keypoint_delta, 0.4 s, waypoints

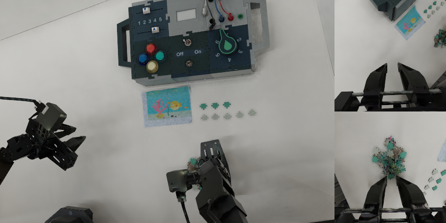R -114 837 -87, -10 100 1, -20 -3 98, 23. L -465 722 0, 23 94 24, 78 -3 -63, 30. Camera 859, -29 95 7, 96 29 0

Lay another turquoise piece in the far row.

R502506500499500504501500496 L500500499503501498496501503
